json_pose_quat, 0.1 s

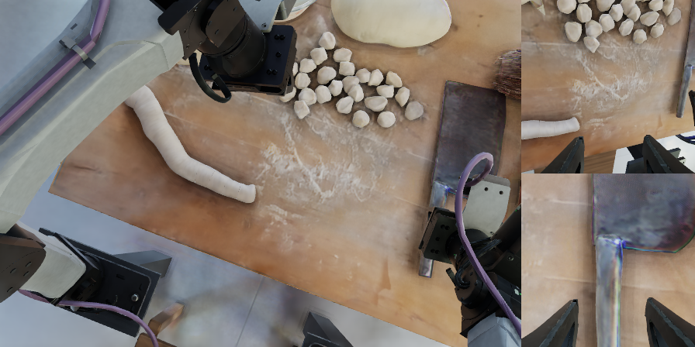R 282 -258 59, 47 8 -88, 13 -99 -2, 45. L 333 53 216, 8 -37 -92, 13 -92 38, 37. Camera 149 2 763, 13 4 -99, 36 -93 1
{"right": {"position": [0.282, -0.258, 0.059], "rotation": [0.027, -0.967, -0.062, -0.245], "gripper": 0.045}, "left": {"position": [0.333, 0.053, 0.216], "rotation": [0.192, 0.978, 0.073, 0.029], "gripper": 0.037}}

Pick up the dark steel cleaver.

{"right": {"position": [0.296, -0.255, 0.065], "rotation": [0.026, -0.957, -0.077, -0.277]}, "left": {"position": [0.343, 0.012, 0.209], "rotation": [0.241, 0.966, 0.098, -0.008], "gripper": 0.036}}
